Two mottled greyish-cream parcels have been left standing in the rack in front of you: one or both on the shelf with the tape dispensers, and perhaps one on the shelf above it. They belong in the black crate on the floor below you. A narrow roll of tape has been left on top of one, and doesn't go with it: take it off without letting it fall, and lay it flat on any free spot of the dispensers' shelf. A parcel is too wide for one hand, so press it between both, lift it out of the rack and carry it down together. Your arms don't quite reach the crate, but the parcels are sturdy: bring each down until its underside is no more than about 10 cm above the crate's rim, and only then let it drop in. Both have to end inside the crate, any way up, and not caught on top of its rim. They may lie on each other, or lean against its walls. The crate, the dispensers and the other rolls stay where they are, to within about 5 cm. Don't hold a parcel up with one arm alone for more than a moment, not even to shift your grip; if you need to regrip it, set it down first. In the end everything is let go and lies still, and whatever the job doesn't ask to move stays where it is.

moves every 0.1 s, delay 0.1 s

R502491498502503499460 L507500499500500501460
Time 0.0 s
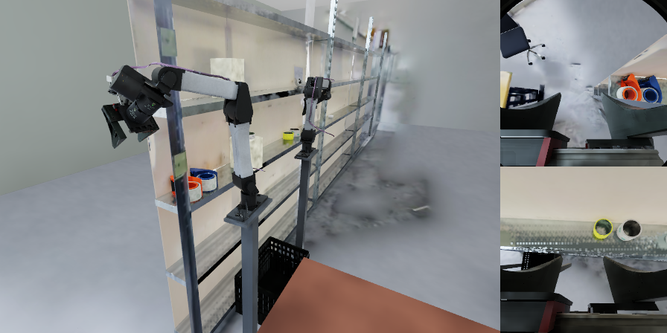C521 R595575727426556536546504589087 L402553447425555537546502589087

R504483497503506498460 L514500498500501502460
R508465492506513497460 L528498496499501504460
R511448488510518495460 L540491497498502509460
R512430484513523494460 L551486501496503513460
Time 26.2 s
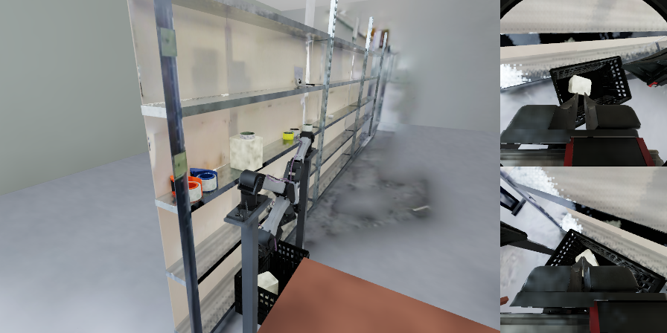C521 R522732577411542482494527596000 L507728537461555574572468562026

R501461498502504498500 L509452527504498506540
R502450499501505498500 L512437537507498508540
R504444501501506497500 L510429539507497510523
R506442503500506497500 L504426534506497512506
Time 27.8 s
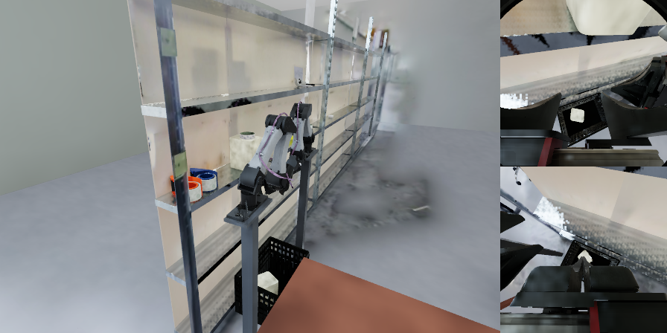C521 R527654585415552498509518598000 L512642563443525578579489561086

R507446519496502502500 L489420513505495511500
R506448522497501501500 L489419512505495510500
R505449523497501501500 L488421510504495510500
R503449525497501501500 L488420510505496509500
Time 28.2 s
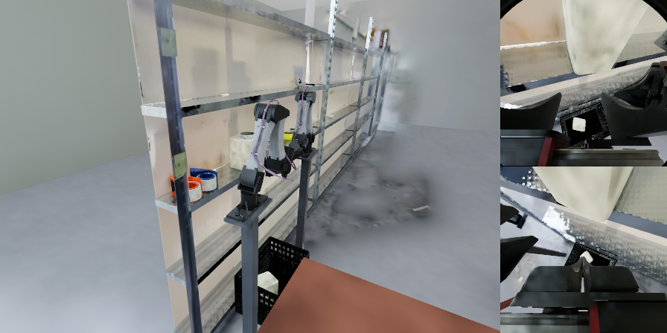C521 R528636589414551496509522597000 L511622567440517578578493562086

R501451526 L489418513505496508500
R499453528498501500500 L488417515504496509500
R498455527498500499500 L488416518504496508500
R497461524498499499500 L487426523503496508500
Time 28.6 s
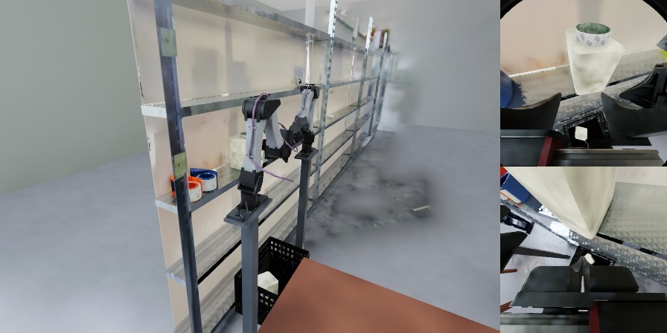C521 R528613598413549496510527596000 L509595571437507578578497563086

R495465520498498499500 L487436529502497507500
R494471513498498499500 L489457533501498505500
R493473508498498499500 L492472536501500503500
R493479503498498499500 L496488532
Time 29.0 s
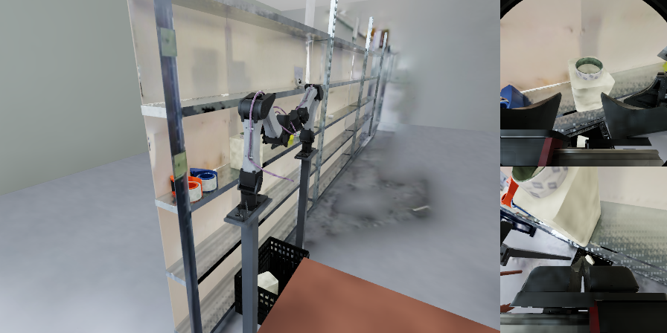C521 R527603606413548496511529595000 L505582578433503575575500567086

R494484501 L499498527499503502500
R496492498 L500497519
R497496496 L500491514503502499500
R498499496 L499488511504501498500
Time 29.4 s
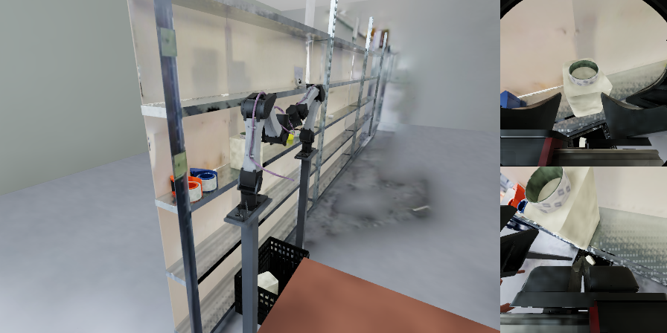C521 R526598607413548494510530595000 L505584584434504575576504565086

R498499496 L499488509504501498500
R497499496 L498488509504500498500
R497498497 L498489509504500498500
R498499497 L499491507
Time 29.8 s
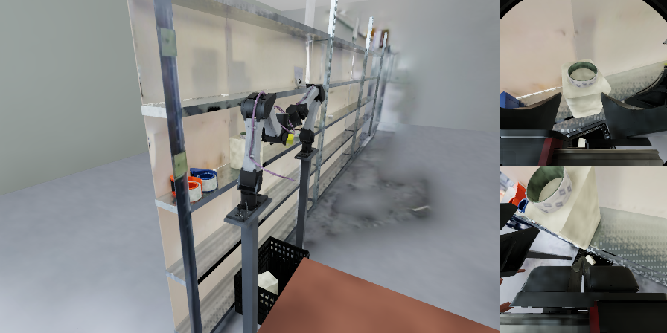C521 R526598607413548494510530595000 L505582585435503576576503565086

R499501498 L500496504
R500503499 L500498502
R500503500
hold
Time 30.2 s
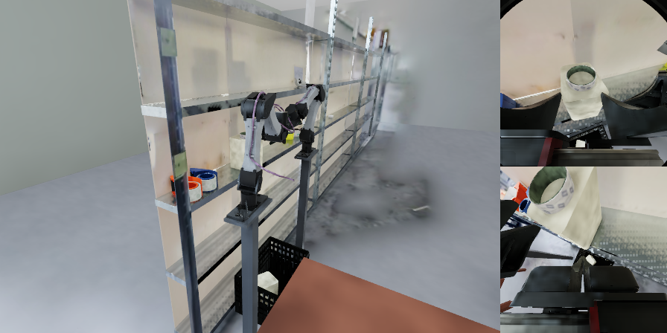C521 R525598606413549493510530595000 L505581587435502576576501565086

hold
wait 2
L493504507
L487508515
L481511521
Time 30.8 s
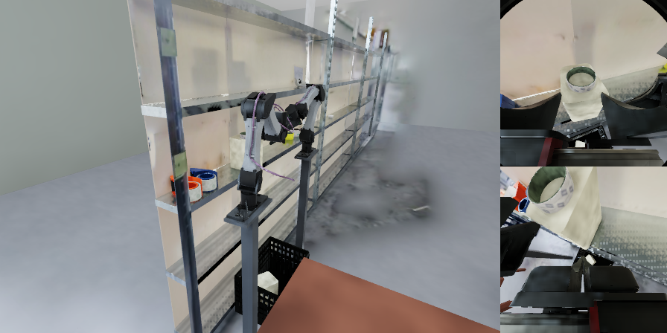C521 R525598606413549493510530595000 L503581588434502575575500566086

L483509522
L487505520
L492503516
L494502513
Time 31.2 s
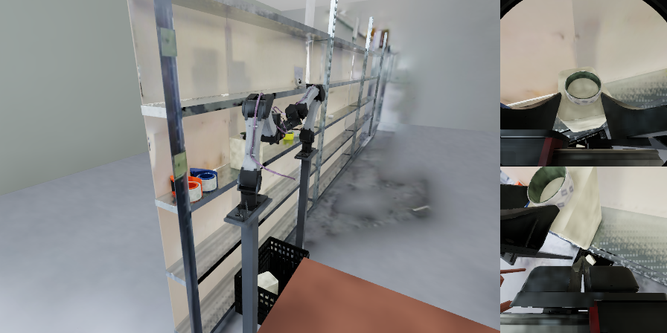C521 R525598606413549493510530595000 L496584595433502575575500567086

L495502512
L495501510
L496501509
L496501508
